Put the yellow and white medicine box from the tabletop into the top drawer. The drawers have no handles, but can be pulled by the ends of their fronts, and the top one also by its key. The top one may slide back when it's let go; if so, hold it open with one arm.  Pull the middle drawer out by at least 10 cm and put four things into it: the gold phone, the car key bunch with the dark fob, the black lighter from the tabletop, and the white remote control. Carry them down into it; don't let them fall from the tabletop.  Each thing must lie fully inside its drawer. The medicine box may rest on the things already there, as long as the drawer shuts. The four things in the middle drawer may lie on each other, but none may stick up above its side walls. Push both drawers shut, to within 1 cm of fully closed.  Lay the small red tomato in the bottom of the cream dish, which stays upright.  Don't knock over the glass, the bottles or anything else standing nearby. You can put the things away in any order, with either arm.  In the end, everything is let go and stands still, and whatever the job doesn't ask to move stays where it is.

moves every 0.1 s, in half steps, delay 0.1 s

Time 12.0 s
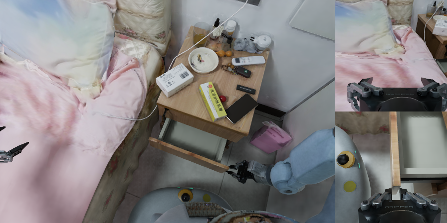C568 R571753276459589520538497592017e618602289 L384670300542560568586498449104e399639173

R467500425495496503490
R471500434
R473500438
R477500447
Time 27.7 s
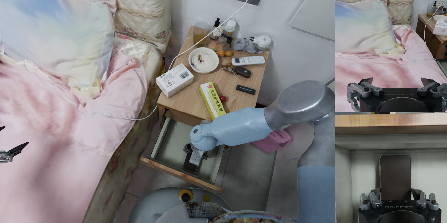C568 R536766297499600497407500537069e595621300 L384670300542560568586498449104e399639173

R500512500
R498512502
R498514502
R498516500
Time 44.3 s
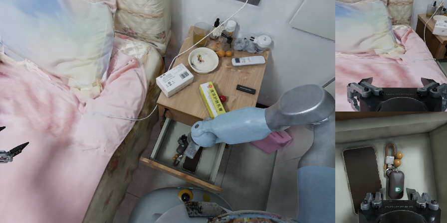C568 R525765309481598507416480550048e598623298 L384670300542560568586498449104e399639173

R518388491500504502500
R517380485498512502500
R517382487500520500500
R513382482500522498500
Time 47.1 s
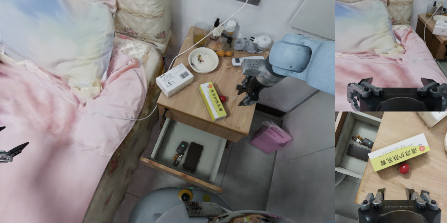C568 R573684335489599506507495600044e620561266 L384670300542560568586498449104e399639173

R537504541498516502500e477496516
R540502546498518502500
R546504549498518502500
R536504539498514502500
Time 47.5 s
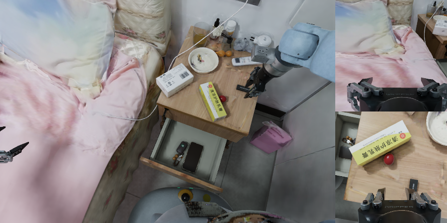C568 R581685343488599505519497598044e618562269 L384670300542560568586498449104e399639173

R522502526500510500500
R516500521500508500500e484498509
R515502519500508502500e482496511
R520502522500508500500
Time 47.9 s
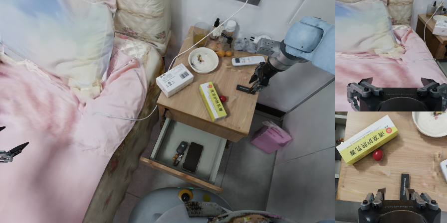C568 R585686348487599505526499597044e617563271 L384670300542560568586498449104e399639173

R517502517500506500500
R512500514500504500500
R510502512498504500500
R510502512498506500500
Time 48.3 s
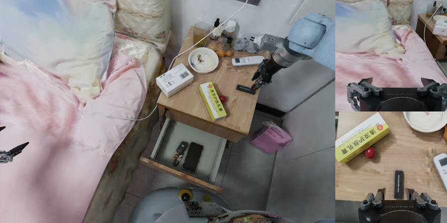C568 R588686351487599505530499595044e616564273 L384670300542560568586498449104e399639173

R510502512
R509500508
R503500505e489494504
Re489494502
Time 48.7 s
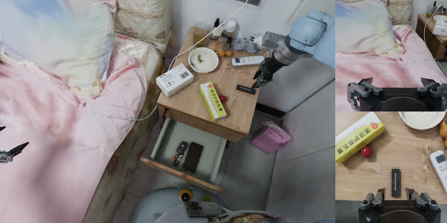C568 R589687353487599504532500595044e615565274 L384670300542560568586498449104e399639173

hold
R502498502
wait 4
R497522504500502502500
R495548505
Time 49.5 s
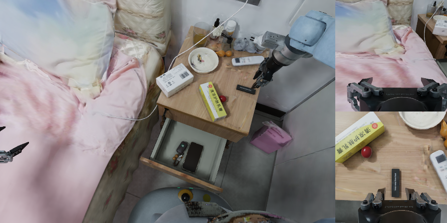C568 R589687353487599505532500595044e614565275 L384670300542560568586498449104e399639173

R496556501
R496546501
R493532503
R493526503e488508512
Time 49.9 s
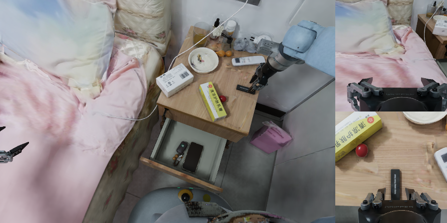C568 R589696353487599504533500594044e614569278 L384670300542560568586498449104e399639173

R493524503e488506512
R498526502
R500518500
R498508500
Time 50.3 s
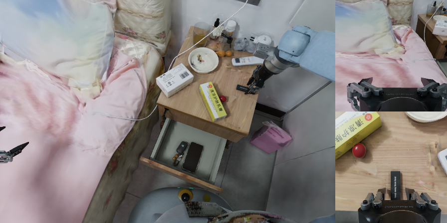C568 R588701354487599504533500594044e613571280 L384670300542560568586498449104e399639173

R500500502502502500460
R498500502502502500460
R498500498500500500467
R500500498498500500480
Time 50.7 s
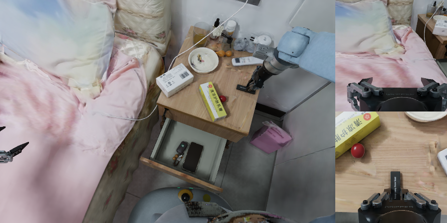C568 R588701354487599505533500594021e613572280 L384670300542560568586498449104e399639173

R500500498498500500480
R500500500500500500480
R500486498
R503470496
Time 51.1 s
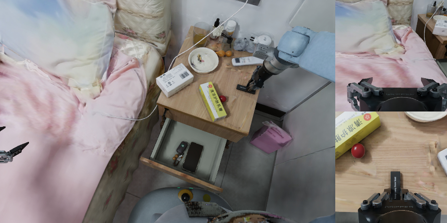C568 R588701354486599505533500594021e613571280 L384670300542560568586498449104e399639173

R504450499
R507440497
R506436499
R506440499e487466479
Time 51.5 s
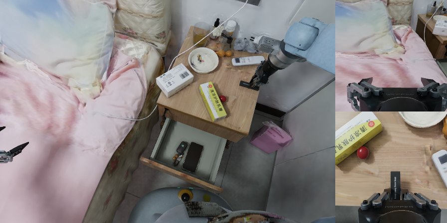C568 R589691354486599505533500594021e613566277 L384670300542560568586498449104e399639173

R504466499e488478490
R502488500
hold
hold
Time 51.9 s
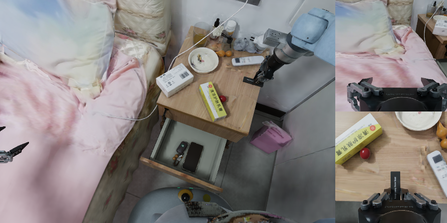C568 R590685354487599505534500594021e612562274 L384670300542560568586498449104e399639173

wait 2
R482502474500490498490
R467502449500480498490
R455500435500476498490
R455500435500476498490
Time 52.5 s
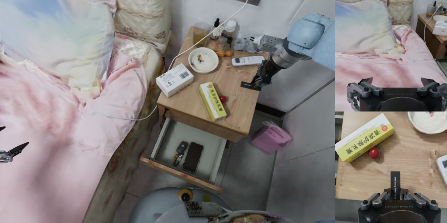C568 R586685347487599504525499597021e611560272 L384670300542560568586498449104e399639173

R455500433500474498490
R472500454500484498490
R469498456500484498490
R465498449500480498490
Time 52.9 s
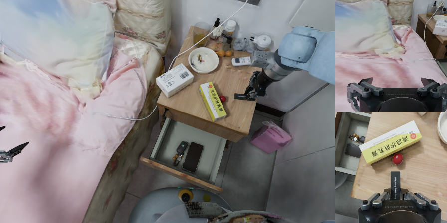C568 R579685337488599503511499599021e611555267 L384670300542560568586498449104e399639173

R455500435500474498490
R471500456500484498490e484480485
R470500454500484498490e482478485
R467498449502478498490
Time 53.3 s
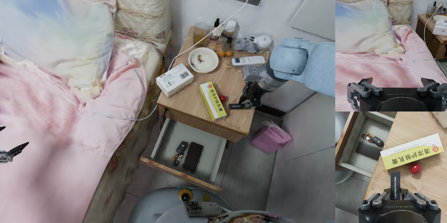C568 R572685327489599501498498600021e609551264 L384670300542560568586498449104e399639173

R459500434500474498490
R471500456500484498490
R471504456500484498490
R467506449500478498490
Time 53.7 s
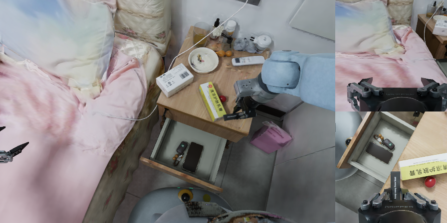C568 R566685317491600500484498599021e606548261 L384670300542560568586498449104e399639173

R457506435500472498490
R460520440500470498490
R462532440500468498490
R472532452500474498490
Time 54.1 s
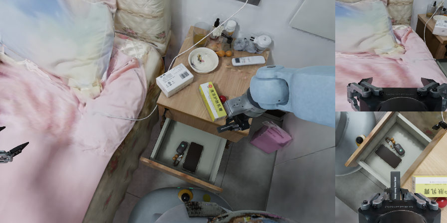C568 R559688307492600500466498594021e604546261 L384670300542560568586498449104e399639173

R479542462500474500490
R481556468500470498490e500532543
R485552469498476498490e505534542
R484554477498478500490
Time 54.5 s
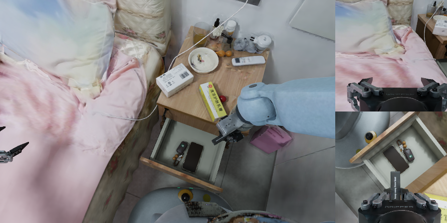C568 R555697300494600499448498585021e601550267 L384670300542560568586498449104e399639173

R490564486500474500490
R493570482498474500490
R495570485500476500490e500556553
R494572489500474498490e504564554
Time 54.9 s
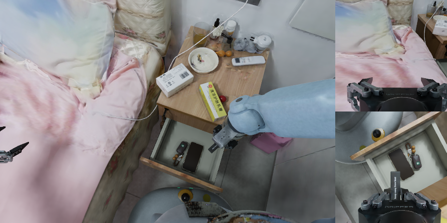C568 R553709297495600498433499575021e598557276 L384670300542560568586498449104e399639173

R490572486500476500490
R490570490500474500490
R494572489500474498490
R496572489500476498490e502572543
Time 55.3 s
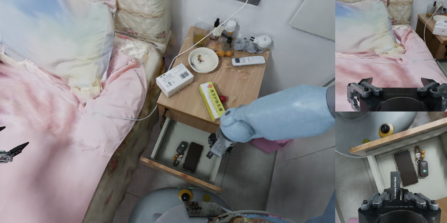C568 R552724295497600497420499561021e596569286 L384670300542560568586498449104e399639173

R496572489500476500490e515580539
R492572488498478502490
R492574490500476500490
R497546495500486498490e511556518
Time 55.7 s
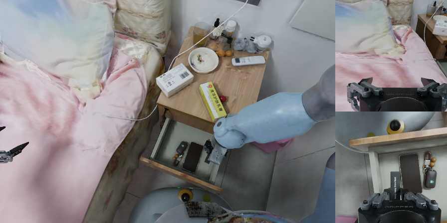C568 R551738293498600497411499545021e595582293 L384670300542560568586498449104e399639173

R499546496500494500490e528564515
R493560503502494502490
R495574495500492500490
R498550500e512560510
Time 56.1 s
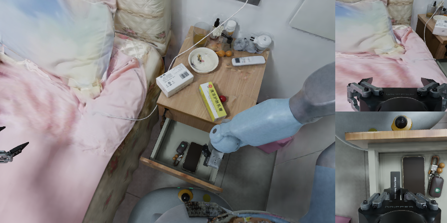C568 R550749291498600497408500538021e596594297 L384670300542560568586498449104e399639173

R500546502e528562503
R497550504
R498550502
R499538506
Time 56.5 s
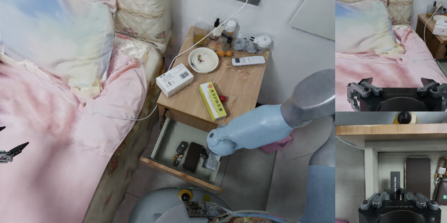C568 R550759291499600496407500537021e597606299 L384670300542560568586498449104e399639173

R499530506e523544496
R499526504e530544493
R498524502
R498514502
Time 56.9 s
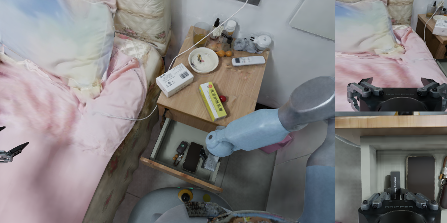C568 R550765291499600496407500537021e599613299 L384670300542560568586498449104e399639173

R499510504
R499512504e520524493
R497516504e521528494
R500516502
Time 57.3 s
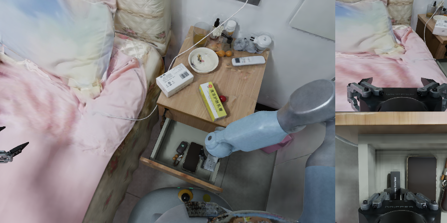C568 R550768291499600497407500537021e600617298 L384670300542560568586498449104e399639173

R497512504
R499506506500500500514
R499504504500500500514
R499502504502500500512e513510494
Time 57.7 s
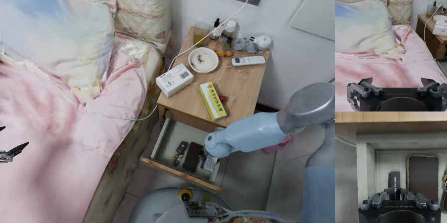C568 R550770291499600496407501537026e602620298 L384670300542560568586498449104e399639173

Re513510494
hold
hold
hold
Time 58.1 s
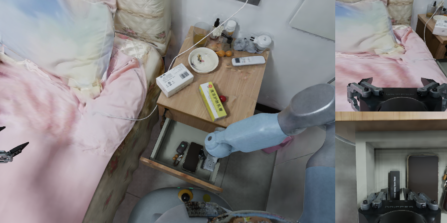C568 R550770292499600497407500537033e603620297 L384670300542560568586498449104e399639173

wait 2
R500472500
R500442502
R497408508
R497390508502504500500
R495380507502510500500
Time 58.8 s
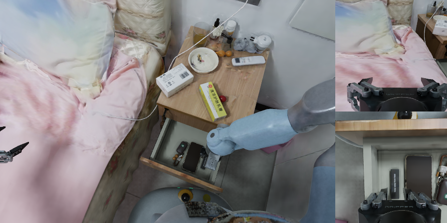C568 R551757292499600497408501538033e607611296 L384670300542560568586498449104e399639173

R493382507504516501500
R492382509506518501500
R492382509506518501500e523410464
R494382509504518501500e517408460
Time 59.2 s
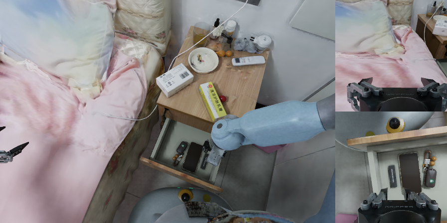C568 R550734293499600499413500549033e614594290 L384670300542560568586498449104e399639173

R496382513506518499500
R496382513506520499500
R492382511506520499500
R498386524508522499500
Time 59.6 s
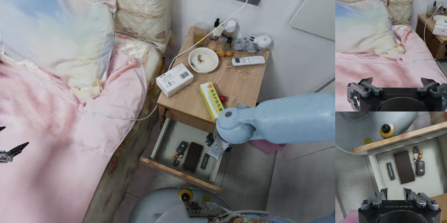C568 R550711294500600501421499561033e618578281 L384670300542560568586498449104e399639173

R504388535508522501500e509424439
R517404560508526501500e506432444
R533420585509528498500
R537454586506524499506
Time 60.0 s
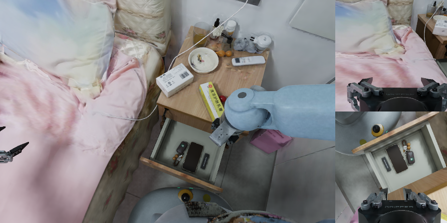C568 R552690302501600505433497574033e621566271 L384670300542560568586498449104e399639173

R532476581506518499506
R534490571504516499500e490490498
R520494548502510500500e488488500
R523496551502510500500
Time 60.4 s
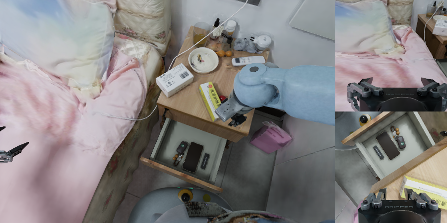C568 R558686316503600508442495582038e621564269 L384670300542560568586498449104e399639173

R527498562504512499500
R534500571504516499500
R522500547502510500500
R522500547502510500506
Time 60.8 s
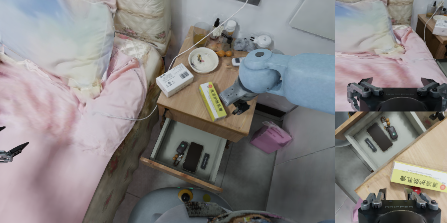C568 R563685327504599510449493586039e620565270 L384670300542560568586498449104e399639173

R528500558502512498506e483498513
R534500571502514498505e479500516
R523498551502508500500
R524500549502510500500
